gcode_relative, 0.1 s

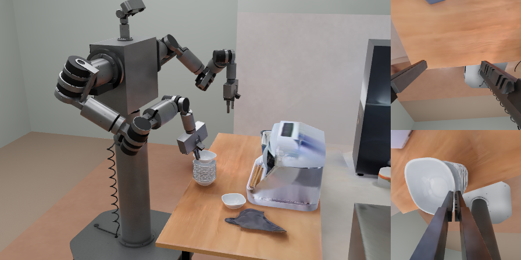R 359 -37 155, 9 33 -94, -36 -87 -34, 3. L 380 436 250, 1 -1 -100, -1 -100 1, 78. Camera 937 -1682 922, -32 88 -34, 94 34 0

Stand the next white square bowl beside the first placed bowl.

T1 G91 G1 X0.1 Y0.6 Z2.2 A0.0 B0.0 C0.0 S0.0
